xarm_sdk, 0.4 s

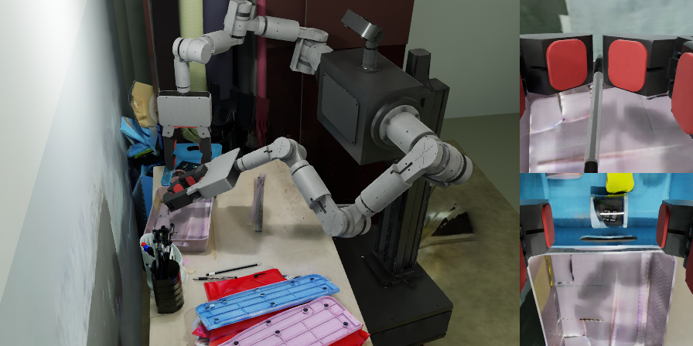R 524 -284 126, 0 0 -100, -92 38 0, 106. L 644 -103 143, 72 -45 -53, -56 -83 -5, 1. Camera 874 1408 1261, -29 -77 -56, -94 35 0
right.set_servo_cartesian([523.8, -283.7, 126.2, -179.7, 0.0, -112.6])
right.set_gripper_position(850)
left.set_servo_cartesian([644.3, -102.7, 142.7, -174.9, -58.0, -38.3])
left.set_gripper_position(12)

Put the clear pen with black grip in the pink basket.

right.set_servo_cartesian([523.9, -283.8, 126.2, -179.7, 0.0, -112.7])
right.set_gripper_position(847)
left.set_servo_cartesian([644.4, -101.8, 117.2, -175.3, -58.0, -37.5])
left.set_gripper_position(0)
